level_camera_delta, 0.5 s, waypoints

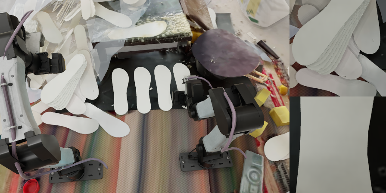R 186 880 530, -4 68 73, 100 0 6, 80. L -336 580 451, -3 89 46, 99 -2 11, 93. Camera 893, -1 86 51, 100 1 0

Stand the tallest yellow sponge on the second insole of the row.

R501461505513500503501 L500501501500500500501
